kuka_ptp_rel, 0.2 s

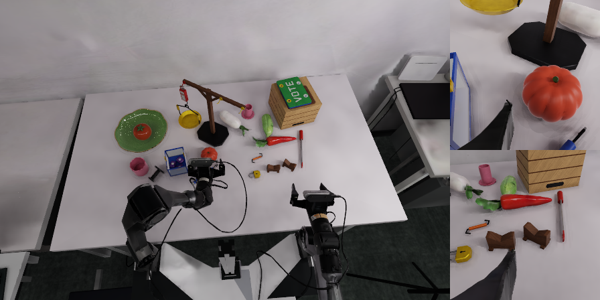R joints -6 0 0 4 25 -2, 171 -308 132, 93 -5 -36, -7 -100 -3, 99. L joints -55 106 -40 -67 -49 27, 338 60 74, 88 -10 -47, -9 -100 4, 98. Camera -148 1 1034, 49 -1 -87, -7 -100 -3

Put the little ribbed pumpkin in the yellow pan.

L: PTP_REL {A1 -0.48, A2 0.53, A3 0.30, A4 -0.77, A5 -0.40, A6 -0.09}
L: GRIP(99.4)
